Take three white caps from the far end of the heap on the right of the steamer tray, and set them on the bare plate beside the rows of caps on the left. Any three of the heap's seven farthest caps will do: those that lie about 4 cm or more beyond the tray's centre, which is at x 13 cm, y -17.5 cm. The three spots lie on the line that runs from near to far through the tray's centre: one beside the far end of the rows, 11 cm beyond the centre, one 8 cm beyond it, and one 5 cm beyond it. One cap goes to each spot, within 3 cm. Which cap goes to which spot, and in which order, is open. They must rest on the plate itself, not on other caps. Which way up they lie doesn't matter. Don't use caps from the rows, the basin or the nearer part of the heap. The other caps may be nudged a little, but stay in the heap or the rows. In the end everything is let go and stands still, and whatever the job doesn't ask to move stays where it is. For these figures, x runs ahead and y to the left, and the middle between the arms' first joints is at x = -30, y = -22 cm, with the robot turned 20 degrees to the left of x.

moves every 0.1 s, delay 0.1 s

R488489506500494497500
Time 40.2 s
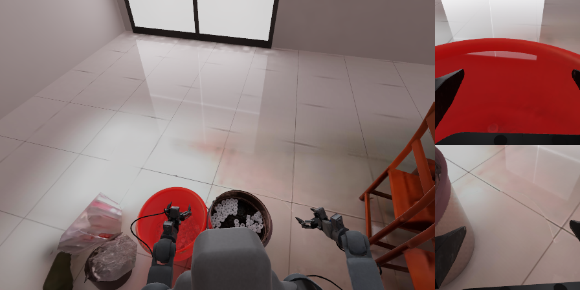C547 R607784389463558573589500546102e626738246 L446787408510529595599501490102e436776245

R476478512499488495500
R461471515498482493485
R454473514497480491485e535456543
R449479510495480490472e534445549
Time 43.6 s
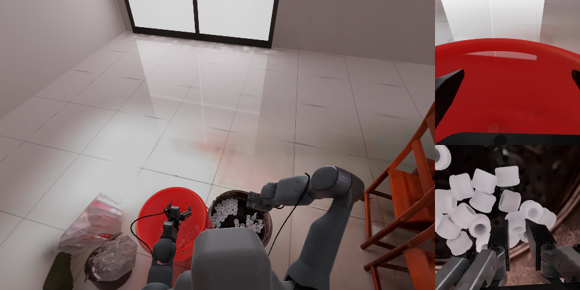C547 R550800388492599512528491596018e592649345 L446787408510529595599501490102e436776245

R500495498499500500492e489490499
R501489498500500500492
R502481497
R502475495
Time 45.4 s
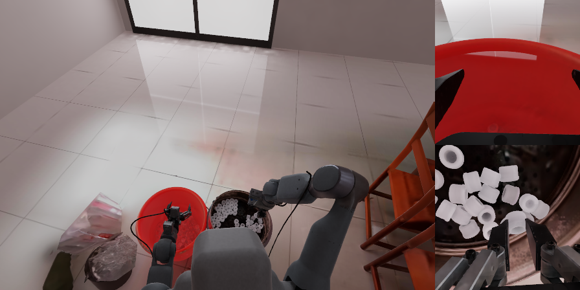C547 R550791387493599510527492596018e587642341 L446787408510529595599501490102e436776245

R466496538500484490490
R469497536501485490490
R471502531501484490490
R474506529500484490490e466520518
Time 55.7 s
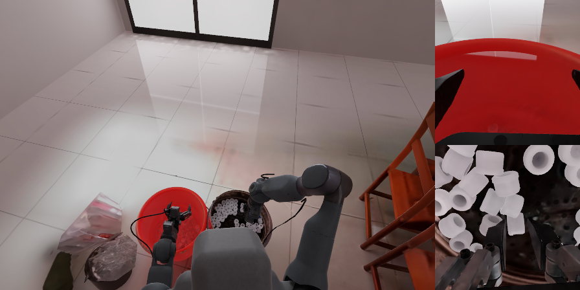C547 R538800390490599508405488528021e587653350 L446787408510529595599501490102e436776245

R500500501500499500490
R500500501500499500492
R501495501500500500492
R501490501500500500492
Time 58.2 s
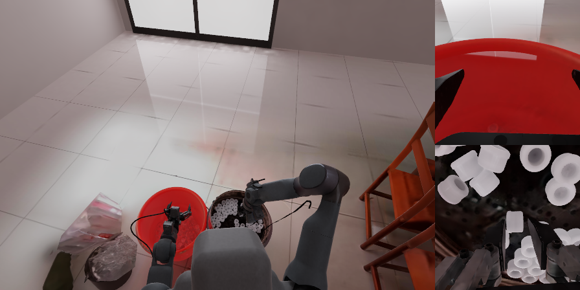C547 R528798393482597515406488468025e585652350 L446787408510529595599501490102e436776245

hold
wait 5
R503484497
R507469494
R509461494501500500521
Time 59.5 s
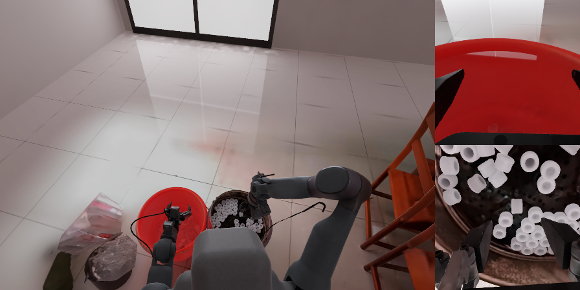C547 R534780389483597515406488468058e592640338 L446787408510529595599501490102e436776245

R515475492501500500516
R510487494500500500509
R503496498
hold
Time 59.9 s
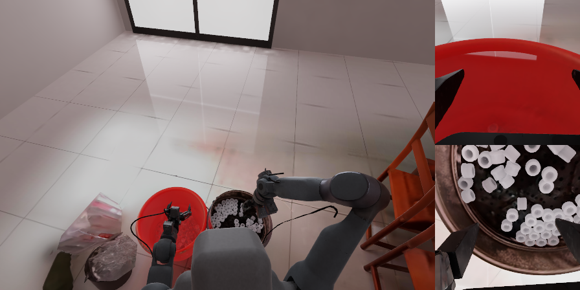C547 R538772387483597515406488468079e597636330 L446787408510529595599501490102e436776245

hold
hold
hold
hold
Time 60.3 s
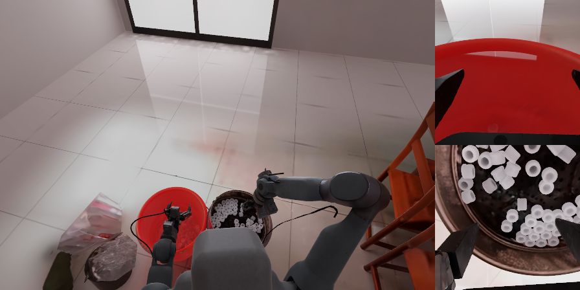C547 R538772387483597515406488468079e597636330 L446787408510529595599501490102e436776245

hold
hold
hold
hold
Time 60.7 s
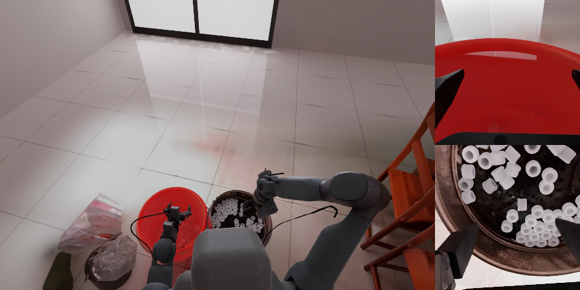C547 R538772387483597515406488468079e597636330 L446787408510529595599501490102e436776245

hold
hold
hold
hold
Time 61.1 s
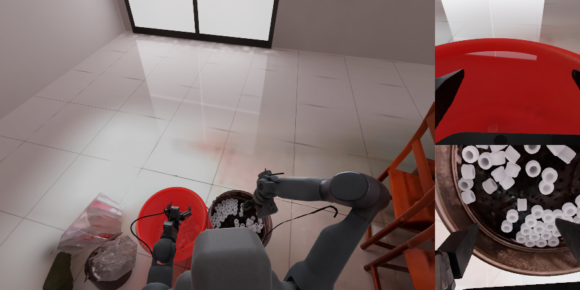C547 R538772387483597515406488468079e597636330 L446787408510529595599501490102e436776245

done
